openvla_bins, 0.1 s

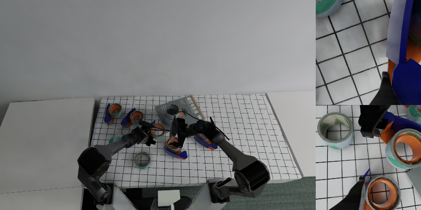R 76 159 939, -57 27 78, 15 -90 42, 97. L -72 204 1043, 10 27 96, 93 33 -19, 42. Camera 1066, 0 -52 -85

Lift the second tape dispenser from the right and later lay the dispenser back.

141 143 132 122 138 128 255 129 131 133 128 128 128 0
